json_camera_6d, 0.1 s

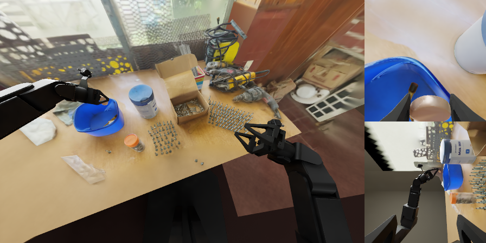R 206 32 348, -85 -47 25, -2 50 87, 64. L -399 -115 514, 20 -3 98, 96 19 -19, 40. Base. Camera 568, 1 -50 -87
{"right": {"position": [0.206, 0.032, 0.348], "rotation": [0.534, -0.730, 0.426, -0.016, 0.495, 0.869], "gripper": 0.064}, "left": {"position": [-0.399, -0.115, 0.514], "rotation": [0.182, -0.981, -0.062, 0.964, 0.191, -0.187], "gripper": 0.040}, "base": [0.000, 0.000, 0.000]}

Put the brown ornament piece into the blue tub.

{"right": {"position": [0.207, 0.032, 0.348], "rotation": [0.533, -0.732, 0.424, -0.013, 0.494, 0.869], "gripper": 0.065}, "left": {"position": [-0.413, -0.118, 0.521], "rotation": [0.164, -0.986, -0.042, 0.974, 0.168, -0.153], "gripper": 0.000}, "base": [0.000, 0.000, 0.000]}
